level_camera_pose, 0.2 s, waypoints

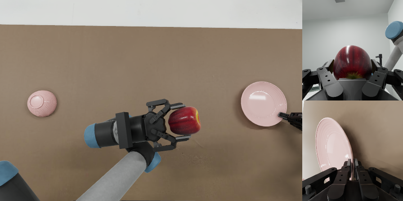R 580 825 76, -59 69 41, 57 72 -39, 6. L 93 511 33, 92 -38 14, 15 0 -99, 71. Camera 869, 1 99 17, 100 -1 0
R645706269441569541557572461006 L523628258592462514515500401071

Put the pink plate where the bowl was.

R645709269441569541557572461000 L523628258592462514515500401031
